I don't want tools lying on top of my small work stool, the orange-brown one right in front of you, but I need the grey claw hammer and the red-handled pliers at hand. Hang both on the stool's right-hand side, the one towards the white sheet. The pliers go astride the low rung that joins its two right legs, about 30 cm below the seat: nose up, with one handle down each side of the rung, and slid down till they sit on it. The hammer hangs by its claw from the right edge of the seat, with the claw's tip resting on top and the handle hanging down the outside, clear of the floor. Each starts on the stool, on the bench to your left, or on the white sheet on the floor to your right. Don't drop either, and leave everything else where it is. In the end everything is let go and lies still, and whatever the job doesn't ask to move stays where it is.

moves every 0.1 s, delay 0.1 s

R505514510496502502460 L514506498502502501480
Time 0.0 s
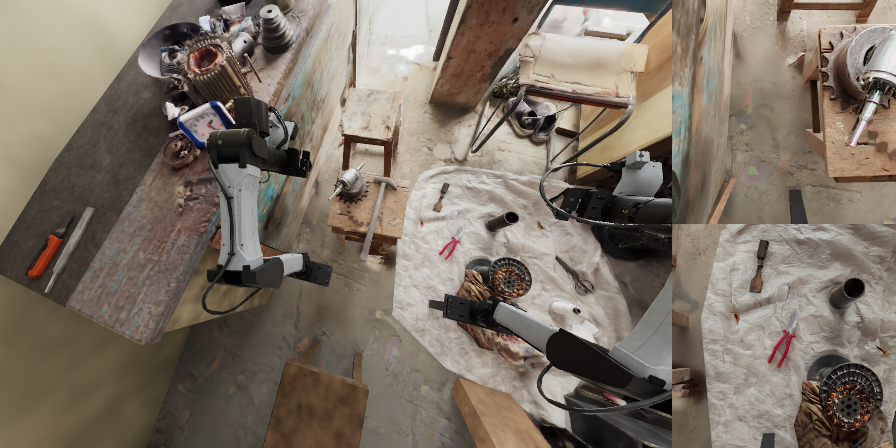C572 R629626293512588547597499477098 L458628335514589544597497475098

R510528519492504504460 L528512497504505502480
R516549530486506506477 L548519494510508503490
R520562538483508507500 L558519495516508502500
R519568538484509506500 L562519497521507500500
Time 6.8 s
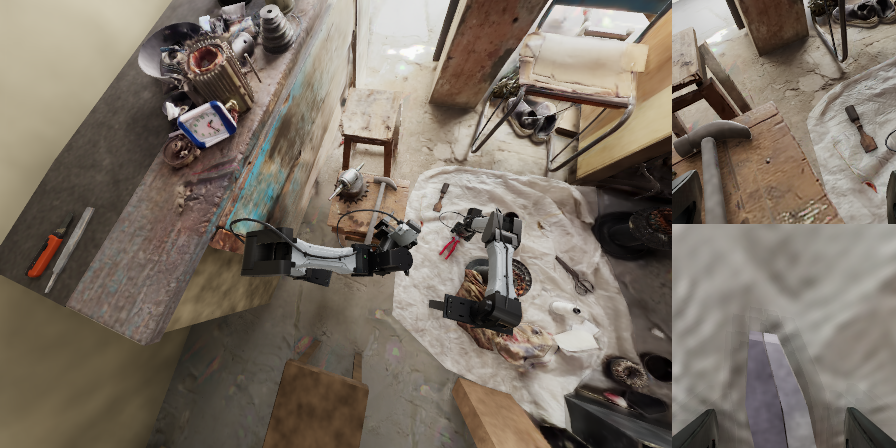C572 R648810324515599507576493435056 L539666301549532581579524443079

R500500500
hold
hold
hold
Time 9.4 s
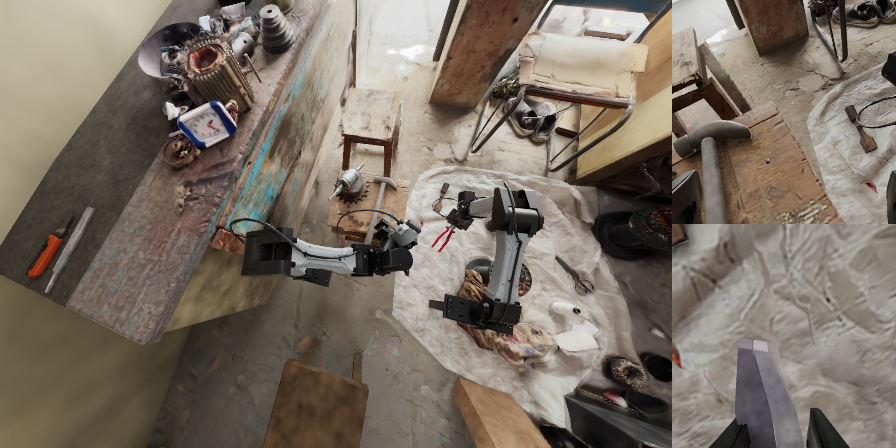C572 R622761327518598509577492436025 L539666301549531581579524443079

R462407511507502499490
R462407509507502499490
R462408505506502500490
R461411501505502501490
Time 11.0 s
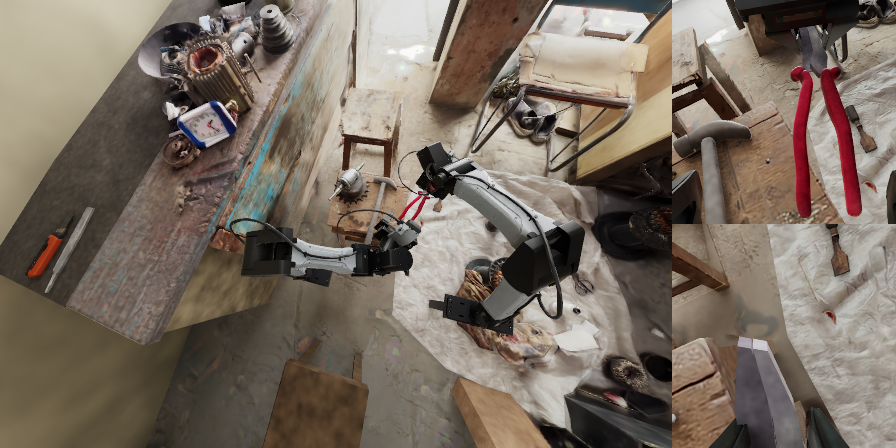C572 R567672336517590541580511442025 L540666301549531581579524443079

R498451493510503498490
R504460495509503499490
R505463497508502500490
R503463499509501501490
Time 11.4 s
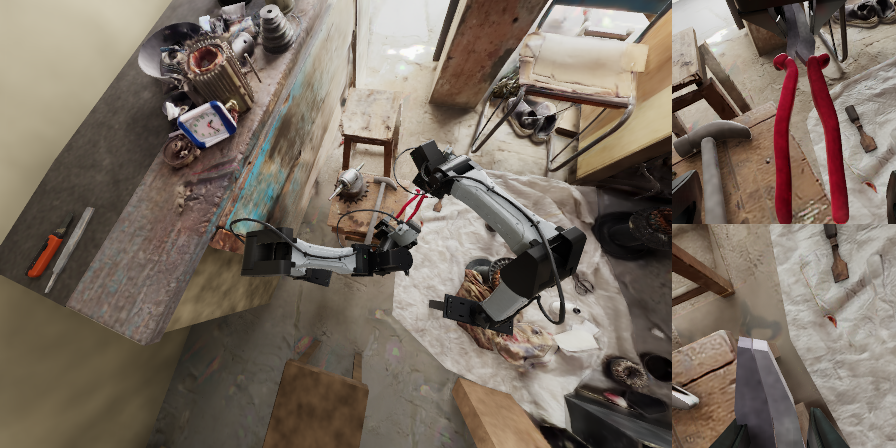C572 R566669335520589541580509440025 L540666301549531581579524443079

R502463499509501501490
R501463500510501501490
R501465500509501501490
R500473501507500501490
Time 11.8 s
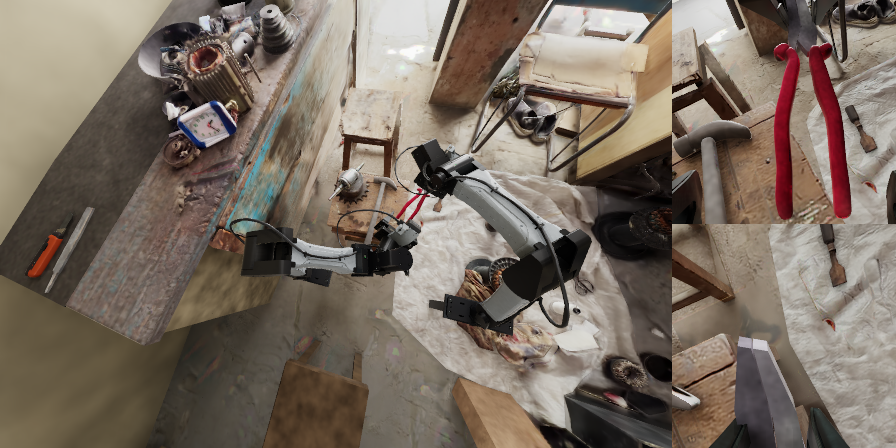C572 R567664335521587545579512440025 L540666301549531581579524443079

R499486501504500501490
hold
R499506499
R499507500
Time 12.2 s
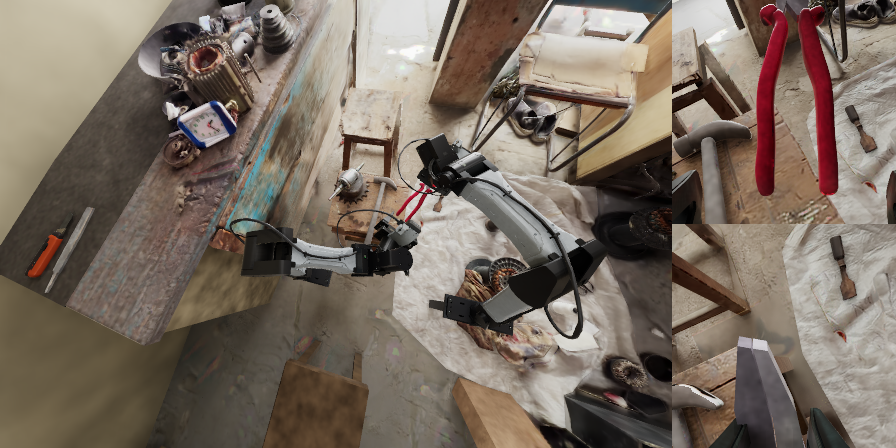C572 R567659335520585549579516441025 L540666301549531581579524443079

R500507500
R500507500
R500506500
R500506500
R500506500
R500505500
R499504501
R499502501
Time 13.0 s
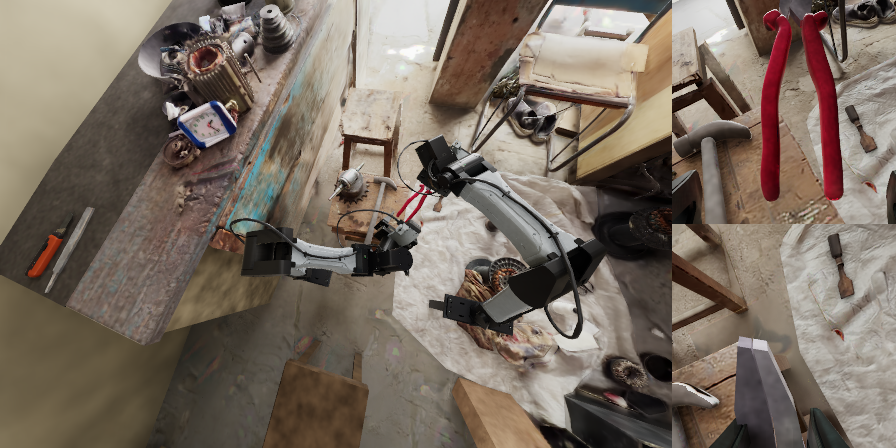C572 R567660334520585548579515441025 L540666301549531581579524443079

R499502502
R499502501
R499502501
R500502500
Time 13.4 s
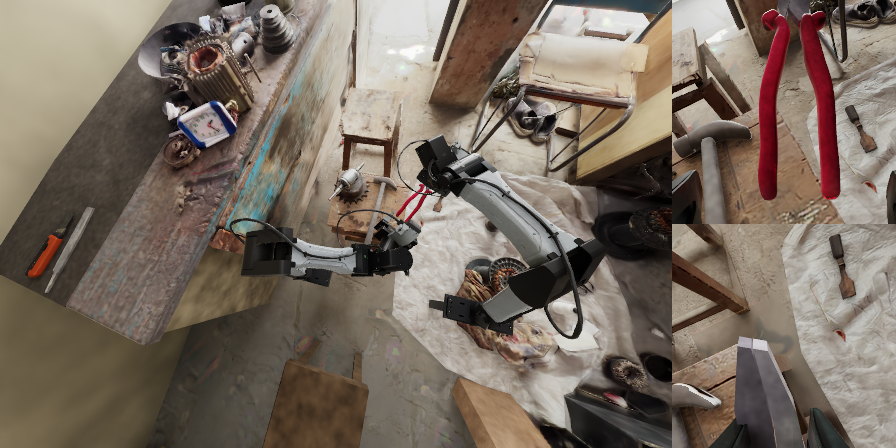C572 R567660335520585548579515441025 L540666301549531581579524443079

R500502500
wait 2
L505506509502500499500
L511512517505501498500
L516518524507501497500
L516519527508502497500
L517510525506503496500
